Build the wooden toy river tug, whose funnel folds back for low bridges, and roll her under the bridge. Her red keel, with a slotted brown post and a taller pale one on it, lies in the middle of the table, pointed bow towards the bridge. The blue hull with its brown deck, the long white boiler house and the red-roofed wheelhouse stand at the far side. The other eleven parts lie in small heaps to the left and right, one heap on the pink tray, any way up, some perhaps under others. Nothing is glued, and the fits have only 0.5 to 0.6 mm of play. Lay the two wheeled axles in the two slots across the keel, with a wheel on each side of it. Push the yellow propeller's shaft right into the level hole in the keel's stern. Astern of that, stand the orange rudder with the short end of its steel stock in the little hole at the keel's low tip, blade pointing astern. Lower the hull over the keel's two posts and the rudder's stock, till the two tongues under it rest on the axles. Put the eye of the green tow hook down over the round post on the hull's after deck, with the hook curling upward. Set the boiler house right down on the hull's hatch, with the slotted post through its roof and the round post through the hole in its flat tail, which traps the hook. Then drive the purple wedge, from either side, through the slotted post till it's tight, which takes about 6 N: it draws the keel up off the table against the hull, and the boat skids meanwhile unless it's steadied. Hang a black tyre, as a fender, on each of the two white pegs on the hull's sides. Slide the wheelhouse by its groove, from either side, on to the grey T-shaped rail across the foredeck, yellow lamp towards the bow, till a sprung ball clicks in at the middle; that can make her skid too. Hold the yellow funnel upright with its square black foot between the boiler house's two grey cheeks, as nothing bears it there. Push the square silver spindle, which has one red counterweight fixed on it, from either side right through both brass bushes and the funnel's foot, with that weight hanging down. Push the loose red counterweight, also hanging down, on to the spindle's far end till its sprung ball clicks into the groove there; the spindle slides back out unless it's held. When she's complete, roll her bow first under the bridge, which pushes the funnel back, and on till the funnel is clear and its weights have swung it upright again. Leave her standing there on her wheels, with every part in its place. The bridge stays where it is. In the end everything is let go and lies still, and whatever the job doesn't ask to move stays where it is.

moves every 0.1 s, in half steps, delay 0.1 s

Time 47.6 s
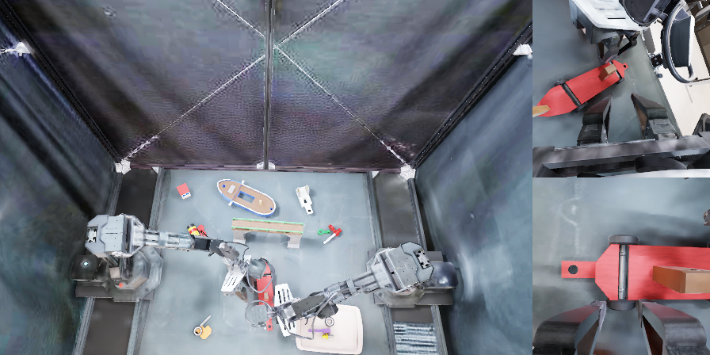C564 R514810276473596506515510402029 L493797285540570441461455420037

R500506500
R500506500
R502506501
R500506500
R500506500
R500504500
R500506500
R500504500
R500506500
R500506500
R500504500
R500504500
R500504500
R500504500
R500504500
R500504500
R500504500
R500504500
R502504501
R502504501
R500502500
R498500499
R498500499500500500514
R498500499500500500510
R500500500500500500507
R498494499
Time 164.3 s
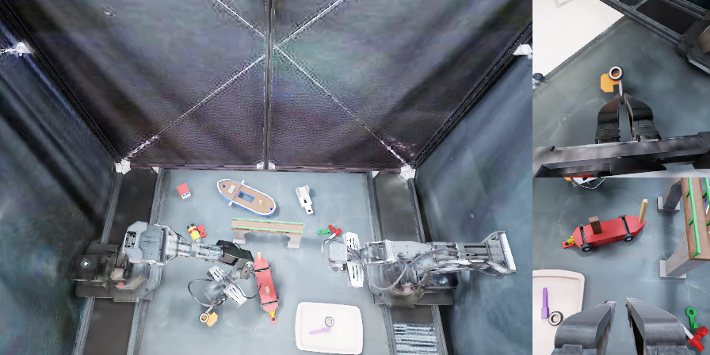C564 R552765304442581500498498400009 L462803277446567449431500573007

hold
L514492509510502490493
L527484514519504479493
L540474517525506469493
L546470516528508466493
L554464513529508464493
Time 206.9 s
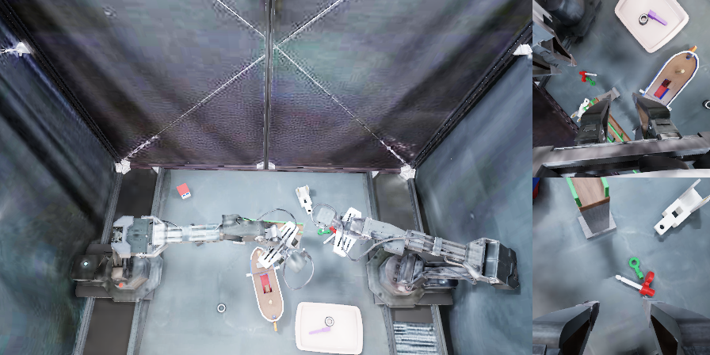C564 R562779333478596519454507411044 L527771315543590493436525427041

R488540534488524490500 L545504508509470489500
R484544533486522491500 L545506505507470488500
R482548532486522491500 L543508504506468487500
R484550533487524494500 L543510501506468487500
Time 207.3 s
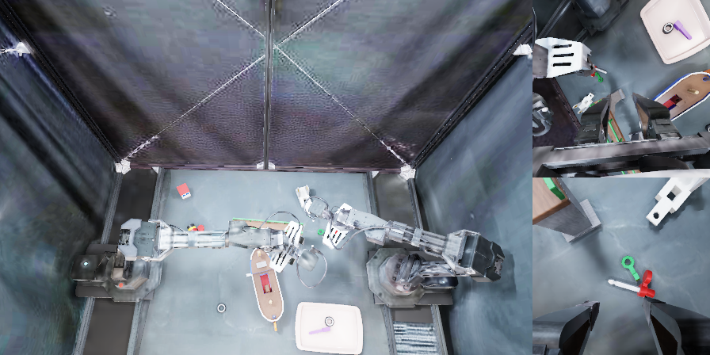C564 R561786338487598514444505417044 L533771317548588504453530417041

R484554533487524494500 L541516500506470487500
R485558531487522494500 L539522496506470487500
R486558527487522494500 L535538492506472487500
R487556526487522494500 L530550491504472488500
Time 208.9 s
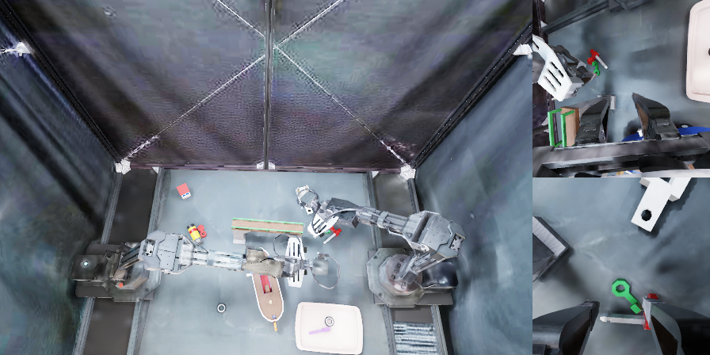C564 R557805346497600500427498432044 L540792317547583528496534406041

L494530495505502504500
L497522495
L499516494
L499516494
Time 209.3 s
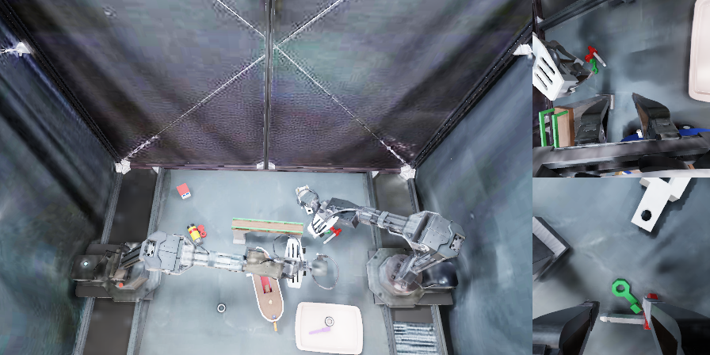C564 R557805346497600500427498432044 L540794317546584529497534406041

L498516496
L500514497
L500510497
L500506497
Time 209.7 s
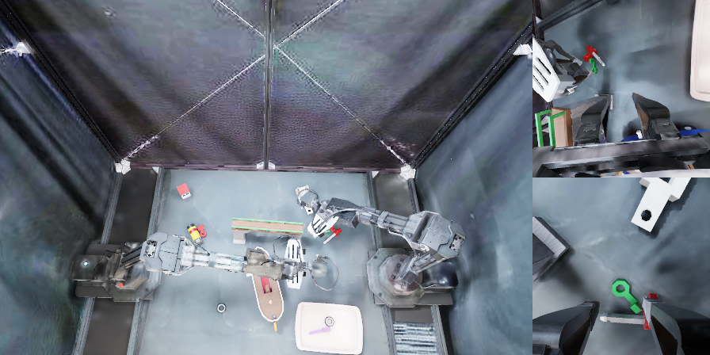C564 R557805346497600500427498432044 L540796316546584530496535407041

hold
hold
hold
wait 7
R500516500498504499489
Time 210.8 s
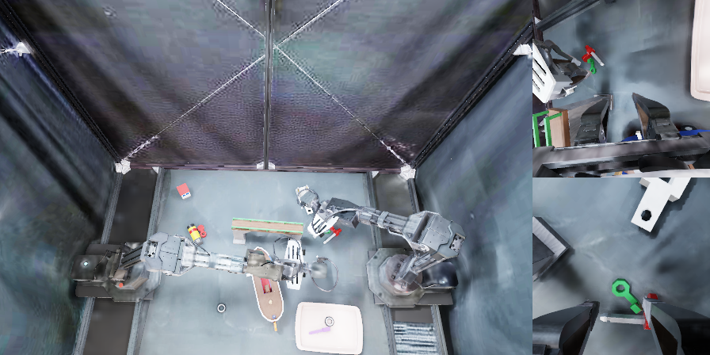C564 R557805346497600500427498432044 L539796316546584530495536407041

R502532501498508499489
R503544500498508499493
R508550496498504496500
R512544494
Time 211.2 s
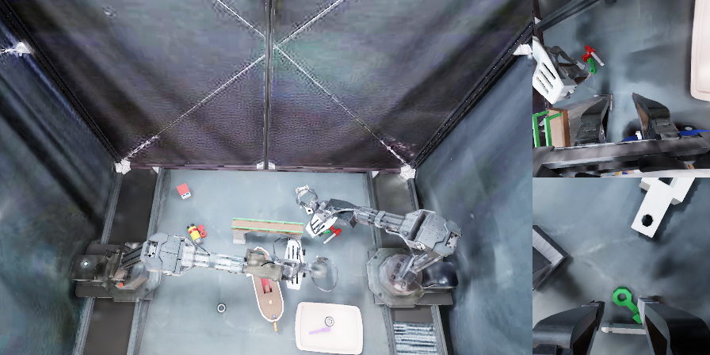C564 R556809347496600501425498434033 L539796316546584530495536407041

R511536493
R511526493
R511518493
R512512494
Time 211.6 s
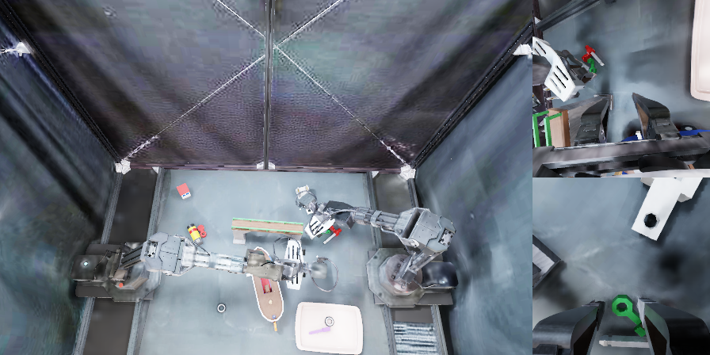C564 R556813347496600501424498435033 L539796316546584530495536407041

R512512492
R512512492
R509508495
R505504497498500499468
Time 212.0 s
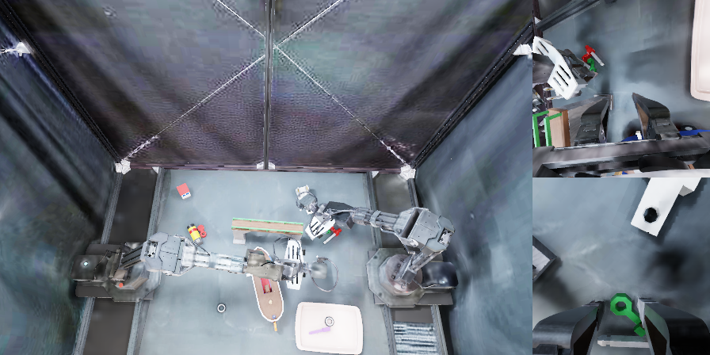C564 R557814347497600500424498435033 L539796316546584530495536407041

R504504498498500499468
R504504498498500499479
R503502500500500500479
R503502500500500500479
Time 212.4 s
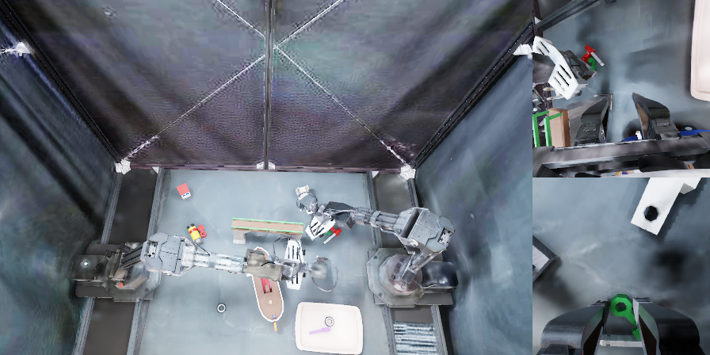C564 R557814346497600500424498435022 L539796316546584530495536407041

R503482500
R503464500
R500446500
R493434505
R487448510
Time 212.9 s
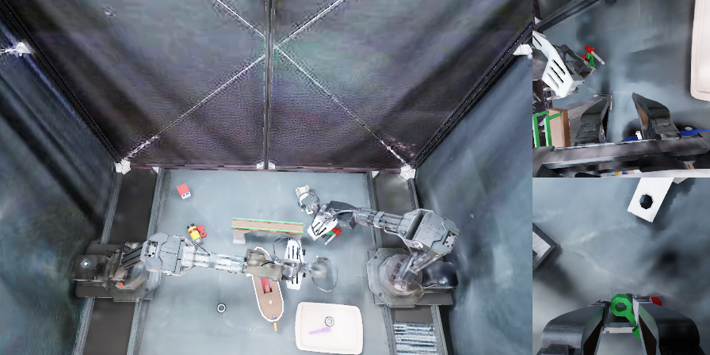C564 R559810345500600499424499435022 L539796316546584530495536407041

R486466511
R487480510
R487484510
R487484510
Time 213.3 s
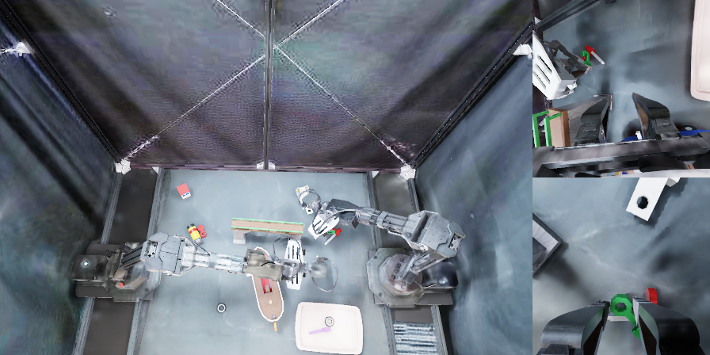C564 R559807345500600498424499435022 L539796316546584530495536407041

R487484510
R490486510
R493492505
R497496503
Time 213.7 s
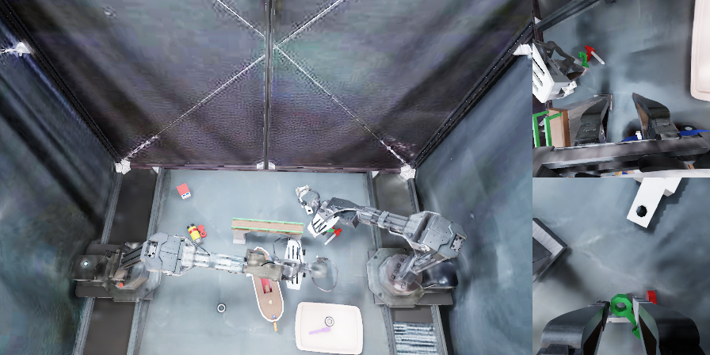C564 R558805346498600500424498435022 L539796316546584530495536407041

hold
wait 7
R517488498499500494490 L495486475495496496500
R537476496500500490490 L490472448493492492500
R538472497500500490490 L490464436493492489500
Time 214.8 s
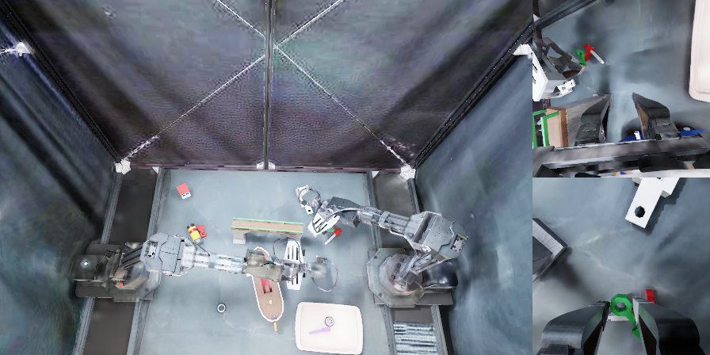C564 R558804346498600500424499435022 L539797316546584530496535406041

R545472495499500489490 L488450426493494487500
R552474493499502486490 L484446425493492487500
R556472491500502484490 L479446427493490487500
R543486491499502489490 L487458449495494491500
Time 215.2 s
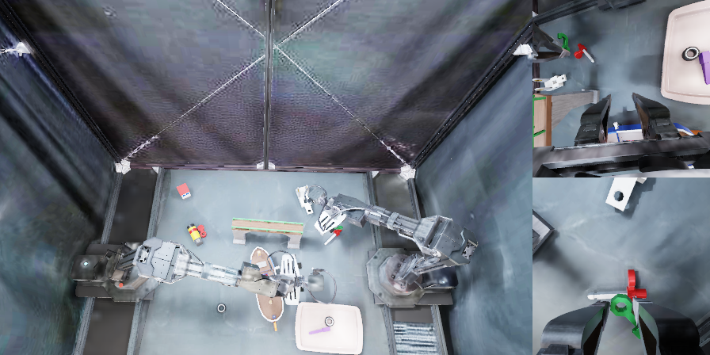C564 R566797346504600501424504435022 L536793302548583528505530405041

R544486490499502489490 L485460449493494489500
R551484487499502486490 L477460446492490488500
R560478487497502485490 L470454435490488487500
R543488488497502487490 L480462448495494491500
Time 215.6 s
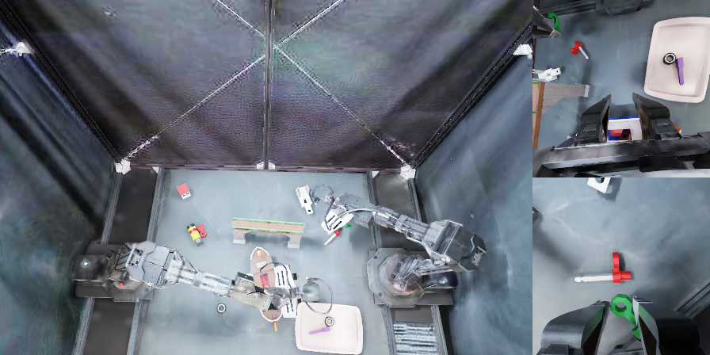C564 R572792346510600501424508435022 L532789293551582528513524404041

R546488488497502487490 L474468446495494491500
R550484486499502486490 L466470447492490491500
R559480484498504483490 L459466439490488490500
R543490488497502487490 L472470452496494492500
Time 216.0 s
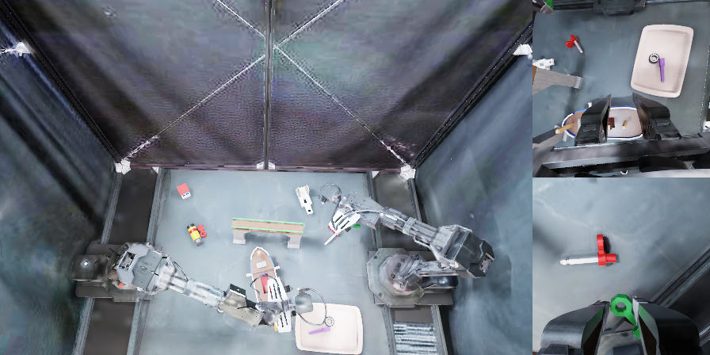C564 R579788344515599501424513436022 L527786283552581527520519404041

R540488489499504486490 L467476452496494492500
R544482487500506484490 L458480453493490492500
R548476485498508483490 L448480443492488491500
R534486489497506487490 L466482457495494493500
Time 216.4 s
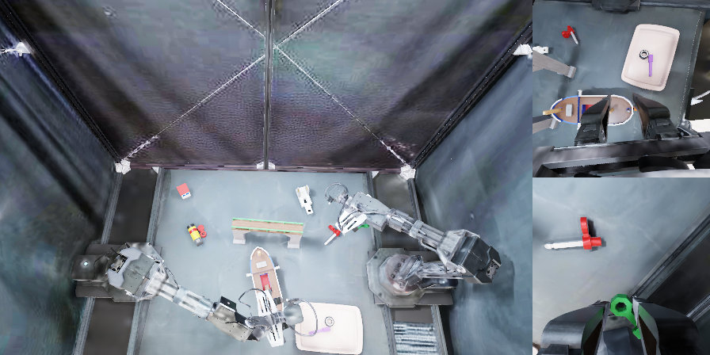C564 R586783343522598502424518438022 L520785274553580527527514405041

R523480493500508487490 L461486459495496493500
R519468495504512485490 L452490461495490493500
R517456495505514484490 L440490457495488491500
R508472496503508487490 L456490465498494493500
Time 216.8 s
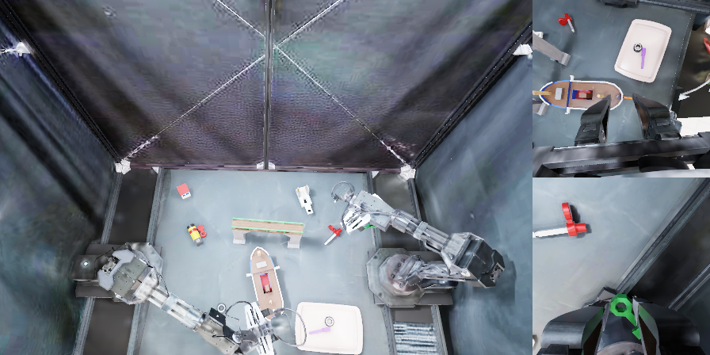C564 R590778342528596501421524443022 L512785266554580527534509406041

R493472499504508488490 L454494465498496493500
R484466500507510488490 L446502472498490493500
R479460501507512488490 L435504468498488493500
R484474500505508491490 L453500472499496494500
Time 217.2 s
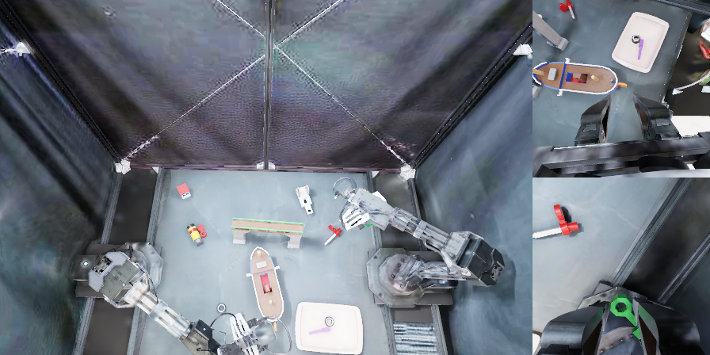C564 R590773342533594502419529449022 L505786260555579528539505408041

R479478501506508492490 L452504477499496494500
R469474500508510491490 L444510483499490494500
R459468500510512490490 L430516482501488493500
R472478500508508491490 L450508483502496494500
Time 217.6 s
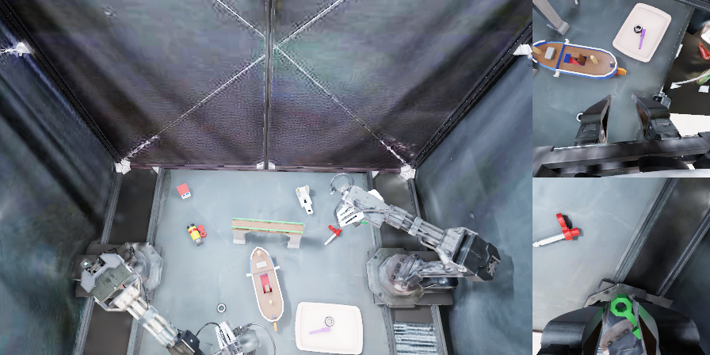C564 R586767342536593504417534455022 L495788255556578530545502411041

R467482499508508493490 L449512487504496495500
R459482500509510495490 L444520496503492493500
R447480498509510495490 L430528497505490491500
R463488498507506495490 L449516493505496494500
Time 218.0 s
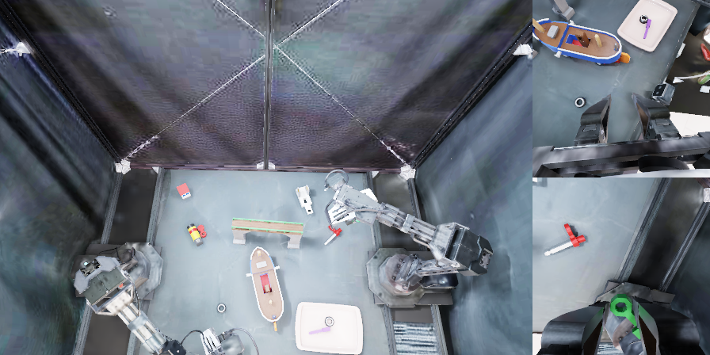C564 R579762342539592506415538464022 L483793252557575533551499414041

R460488496508506496490 L450518498507498495500
R451486494511510496490 L444526506506494492500
R445484492512510494490 L438530509508492491500
R436486487512510494490 L458518502508498493500
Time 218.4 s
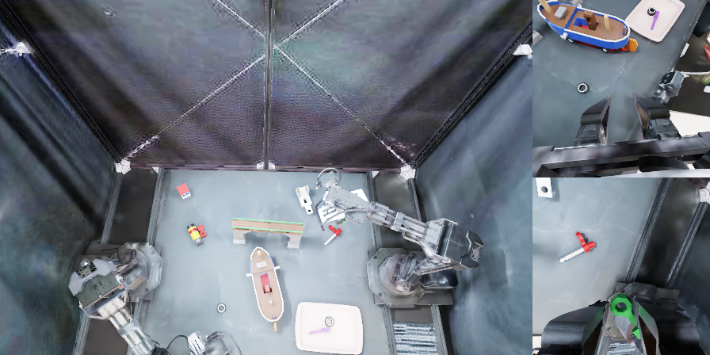C564 R571759342540591509413540471022 L473798250558573536555498416041

R427488485514512496490 L482508506507500498500
R444492486510508498490 L497504510
R443496482510506498490 L500506513
R434498480511510499490 L500504513
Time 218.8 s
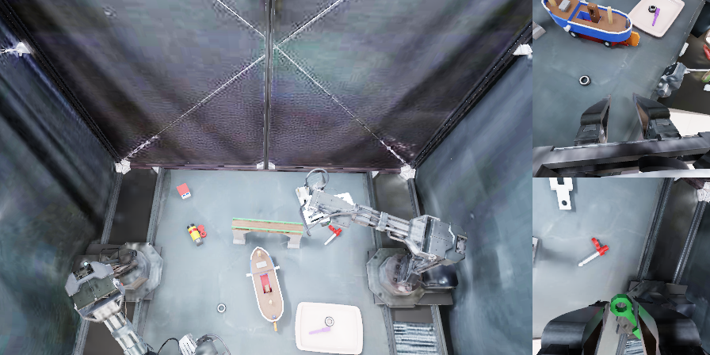C564 R560756340541591512412542479022 L469799249560571537555497416041

R445500482510506500490 L500504513
R445502476510506500490 L501504508
R436502471512510502490 L502504507
R449504474508508499490 L501504506
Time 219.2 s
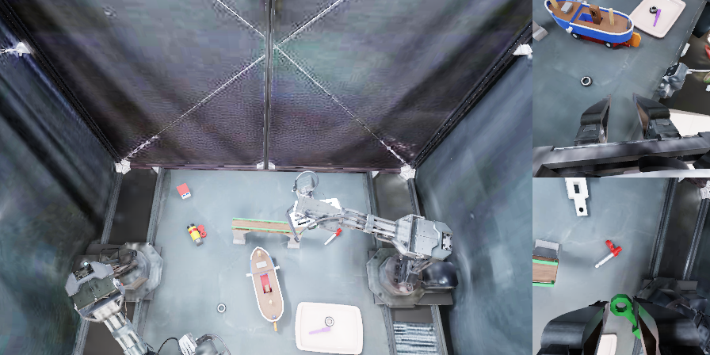C564 R550756337540590515410542486022 L469799250560571538555499416041

R447508467509506502490 L500502503
R439510464510508503490
R453510469509506502490
R451512465509506502490
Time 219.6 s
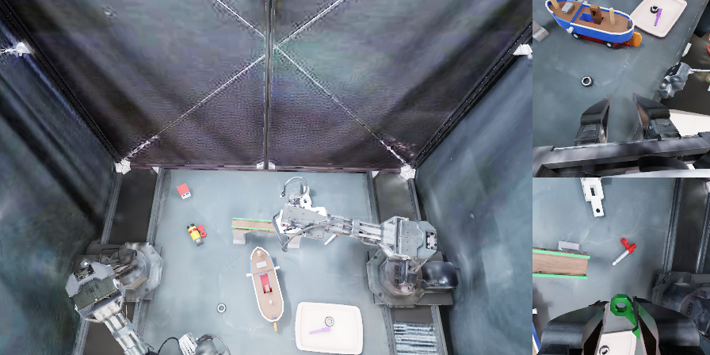C564 R540757332539590517409541492022 L469799250560570539555499416041

R445514460509508502490
R455512466506504502490
R454514458507504503490
R448516453509508505490
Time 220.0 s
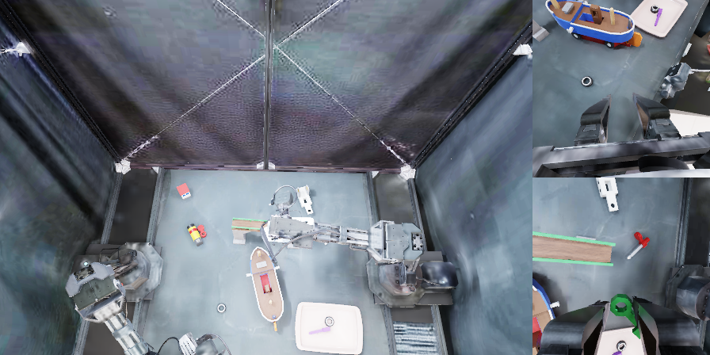C564 R532759327537591519408539497022 L469799251559570539555499417041

R460514460507506503490
R460518455507504503490
R452520451508508506490
R463518457506506505490
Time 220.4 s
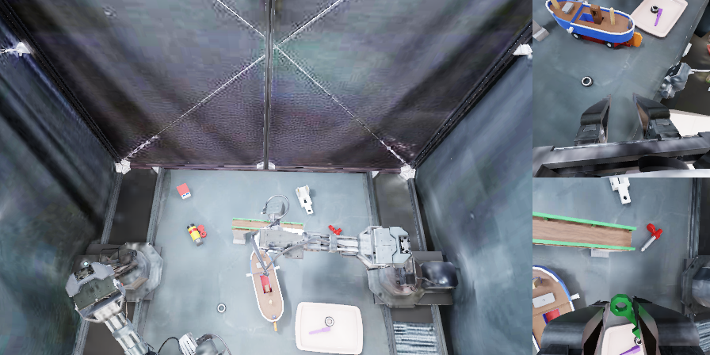C564 R524762320535591521407536503022 L469799251559570539555499417041

R464520453506504505490
R457526448505506507490
R466522457503504505490
R467524452505504507490
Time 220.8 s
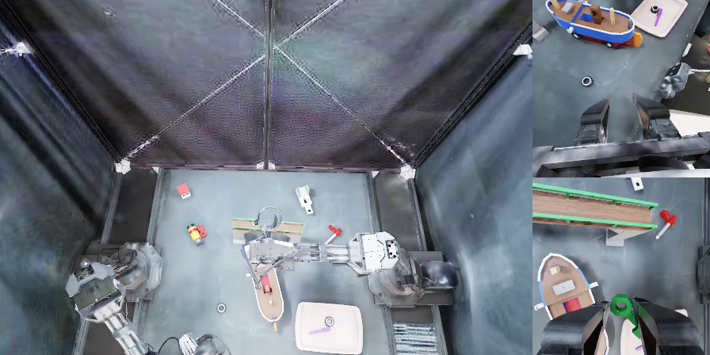C564 R517766313533592522406532507022 L469799251559570539555499417041

R460526447505506509490
R469522452503504505490
R470524448502504507490
R466530444504506508490
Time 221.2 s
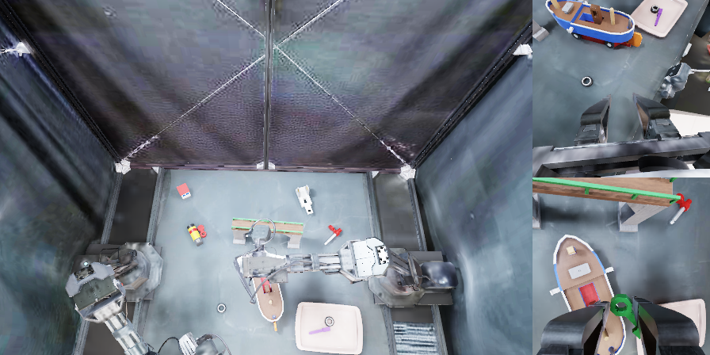C564 R511770306530593523405529510022 L469799251559570539555499417041

R474524456502504507490
R473528450501502508490
R469534446501504511490
R474528456501504508490
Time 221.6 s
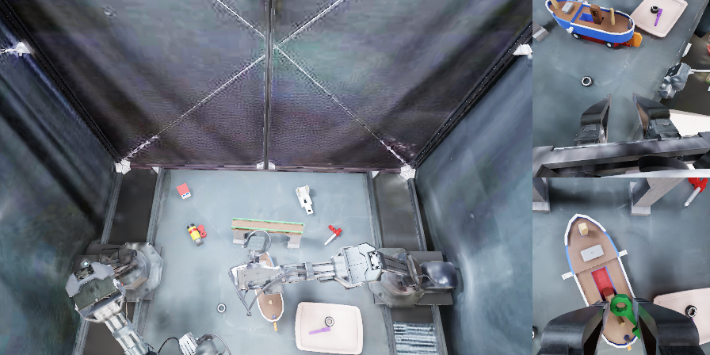C564 R505776298526594522404524514022 L469799251559570539555499417041

R475530449499502507490
R471536443498504509490
R478528454498504509490
R478532451497502510490
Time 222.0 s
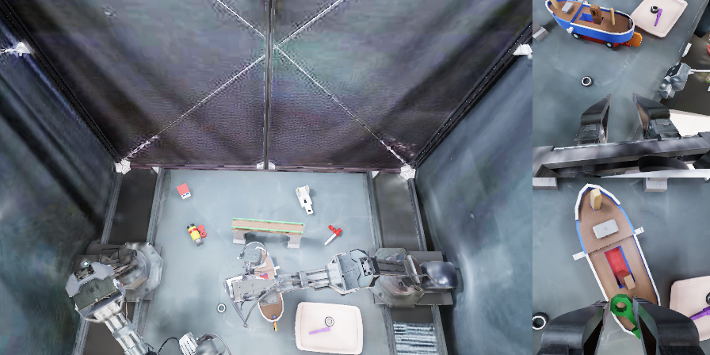C564 R500783290522595520403519516022 L469799250559570539555499417041

R471540451494504513490
R477532458494502511490
R477538456493502512490
R472546452490504512490
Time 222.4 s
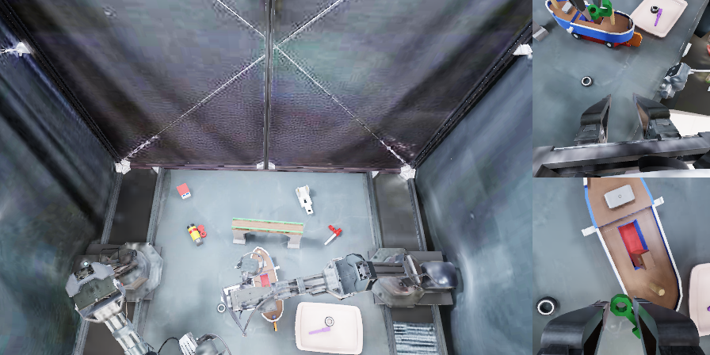C564 R495789283516597516402513517022 L469799250559571539555499417041

R483540461494502508490
R484544456491502508490
R479548450488504511490
R486544457491504508490
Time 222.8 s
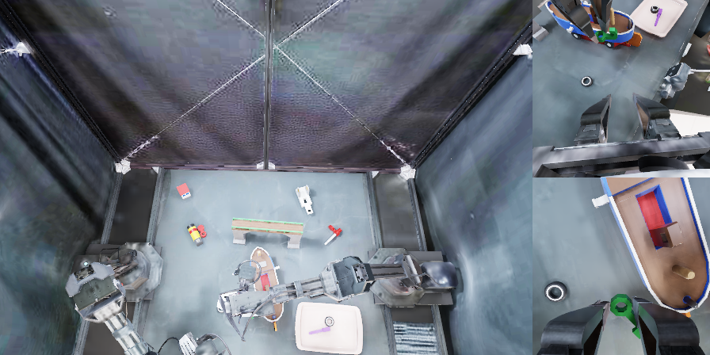C564 R490796277509599509402507519022 L469799250559571539555499417041

R488542457492504507490
R488540457491504508490
R488542457491504508490
R496528466495502503490
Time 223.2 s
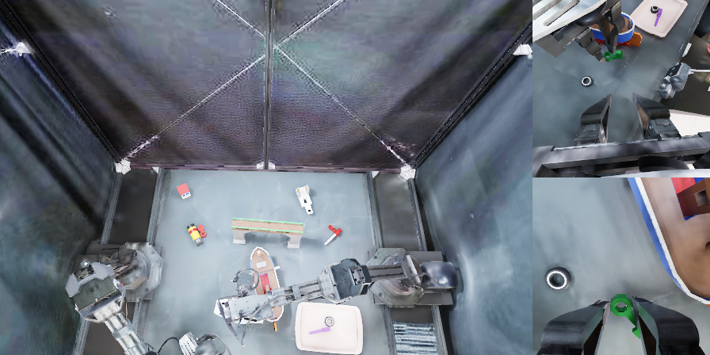C564 R486803272504600503402503521022 L469799250559571539555499417041

R500526474496502502490
R500524477496502502490
R500524477
R504524480497502500490
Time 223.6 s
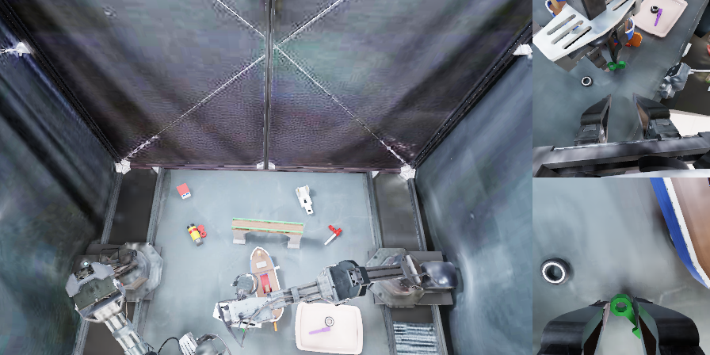C564 R484807268500600499403500523022 L469799250559571539555499417041

R505516481
R507516485
R510518490
R510518488
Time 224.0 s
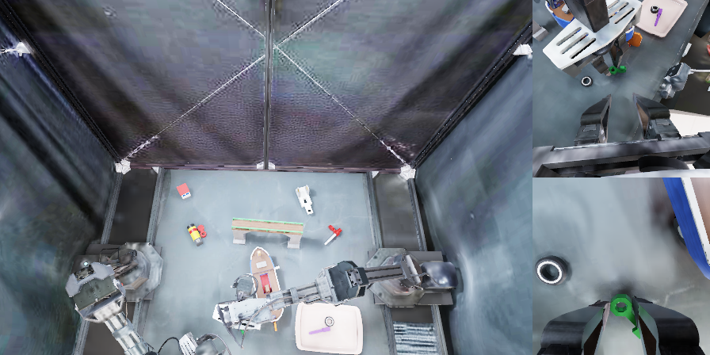C564 R483811267499600498403500524022 L469799250559571539555499417041

R510520490
R510514490
R510508490
R510504490
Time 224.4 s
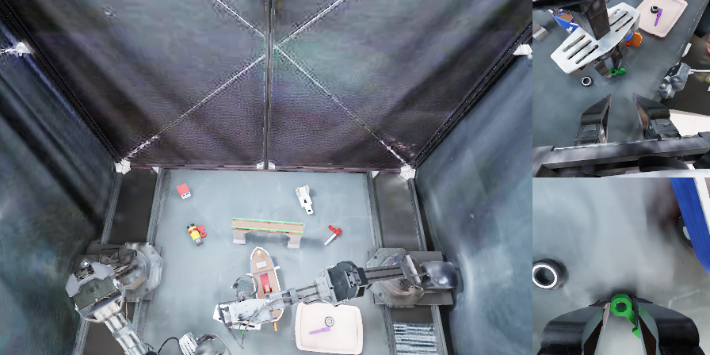C564 R483813267499600498403499524022 L469799250559571539555499417041

R510504490
R510504490
R510504490
R509502492
R505498494
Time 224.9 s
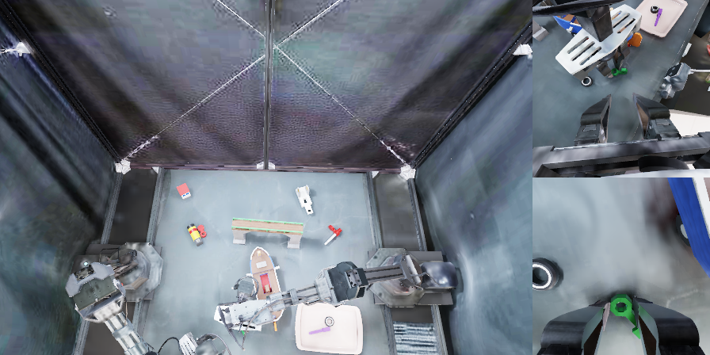C564 R484814266500600498403500524022 L469799250559571539555499417041

R504498495
R504500495
R502498494
R501498496
R501498496
R501498496
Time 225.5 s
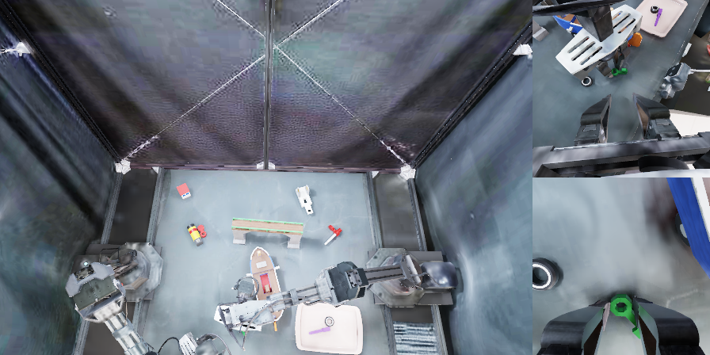C564 R484814266499600498403500524022 L469799250559571539555499417041

hold
R497498503
R497498507
R497498507
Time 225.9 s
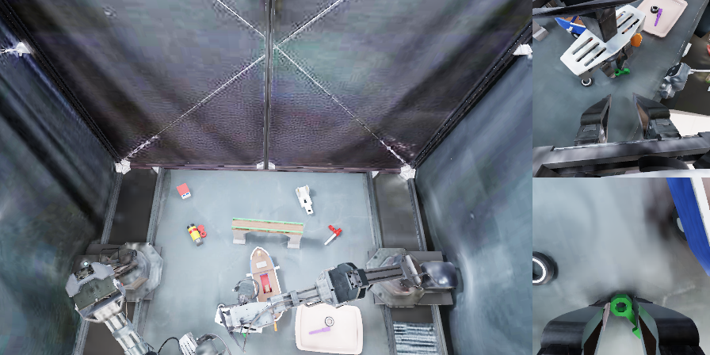C564 R485814265500600498403500523022 L469799250559571539555499417041

R498498506
R498498506
R498498506
R499500504
R501500498
R501500498500500500517
R502500501500502500517
R500500500502502501514
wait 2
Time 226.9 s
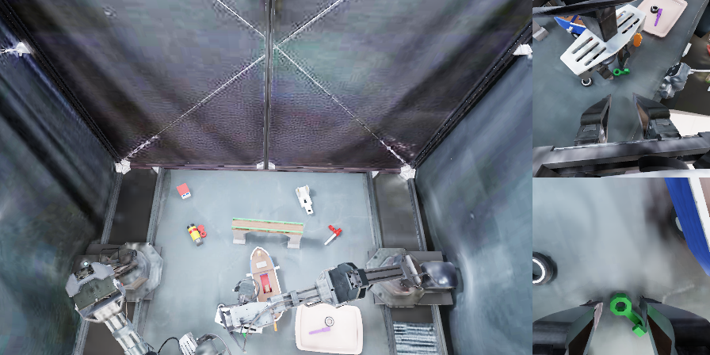C564 R485814265500600498403500524038 L469799250559571539555499417041

hold
hold
R502494501
R500486503
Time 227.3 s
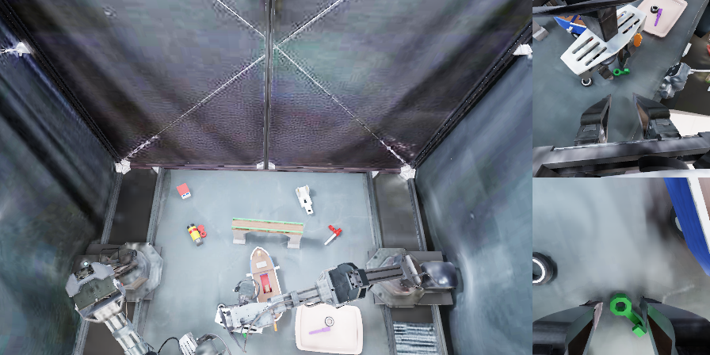C564 R485814265500600499403500524038 L469799250559571539555499417041

R499472502
R499460502
R494448501
R488438498
R487450500498500506500
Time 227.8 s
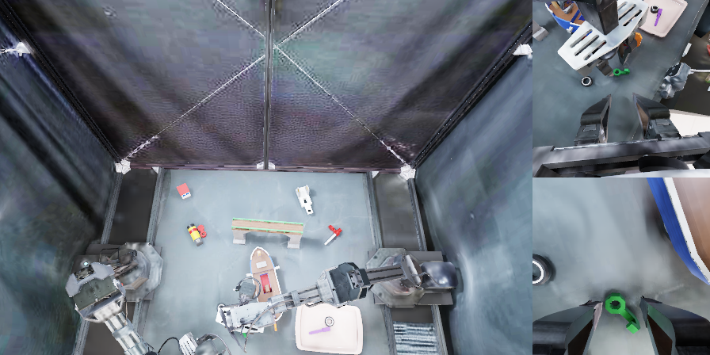C564 R486811265502600500403502524038 L469799250559571539555499417041

R488464498
R488474498498500506500
R488476498
R490478500
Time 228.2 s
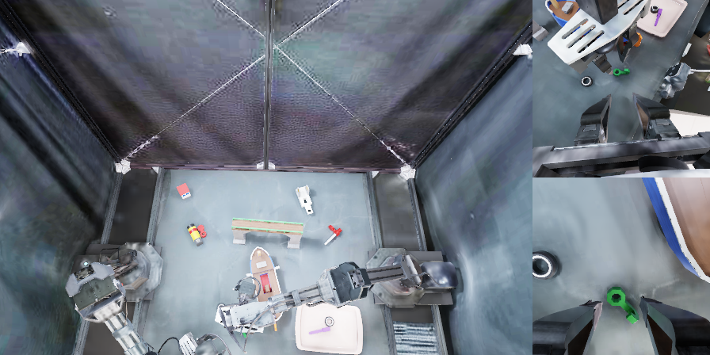C564 R486808265502600500403502524038 L469799250559571539555499417041

R488478498
R492482501
R496488499
R497494500
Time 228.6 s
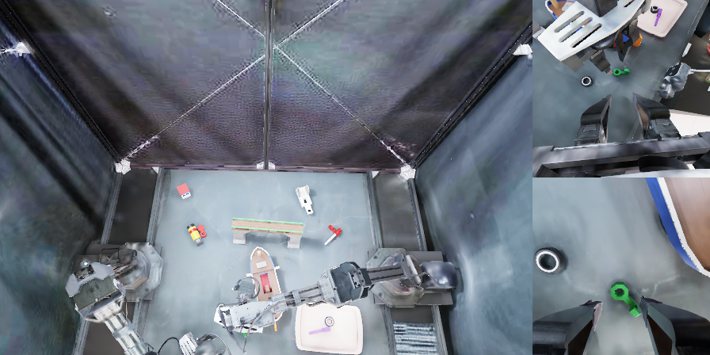C564 R485806265500600499403500524038 L469799250559571539555499417041

hold
hold
hold
hold
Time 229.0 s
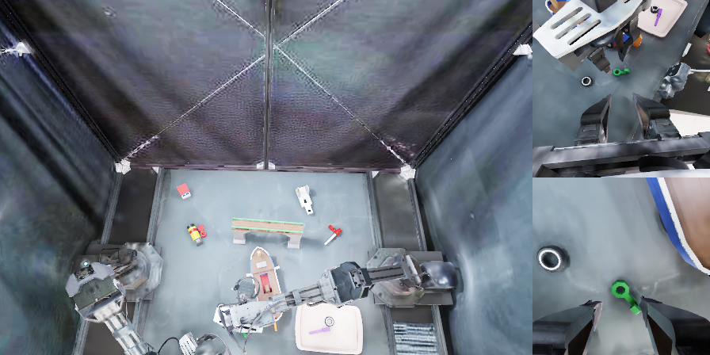C564 R485805265499600499403500524038 L469799250559571539555499417041

R510474510499490502500 L503498503494494501500
R519448521499480504500 L507494503487486500500
R523438526499480504500 L510492503484482500500
R529442531500478503500 L512490502482478501500
R535444530500476503500 L510486500480478499500
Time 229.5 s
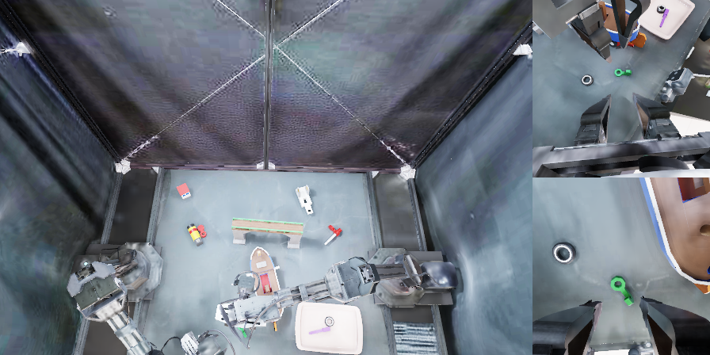C564 R487795268496600497401496513038 L470800251556573539561496421041

R540440530502474504500 L510486500479478501500
R531460522502482501500 L508486499484484500500
R534466525502482501500 L510484498483482499500
R540464527502478501500 L511484496481480498500
